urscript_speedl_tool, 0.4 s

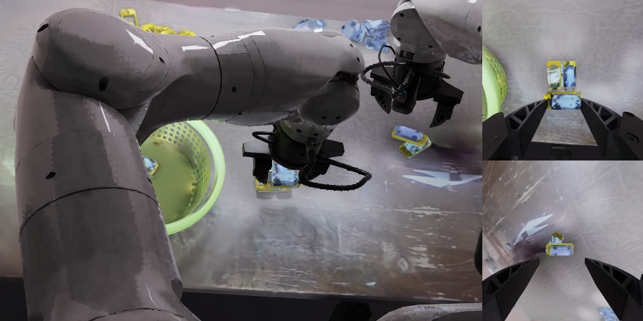R 407 779 558, 28 96 -6, -84 27 47, 75. L 171 786 414, 0 100 -1, 100 0 8, 60. Camera 853, 11 87 49, 99 -13 0

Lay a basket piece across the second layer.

speedl(in_tool([0.000, 0.000, 0.000, 0.00, 0.00, 0.00]), a=5) # right
rq_move(40) # right
speedl(in_tool([-0.001, 0.000, 0.000, 0.00, 0.00, 0.00]), a=5) # left
rq_move(136) # left
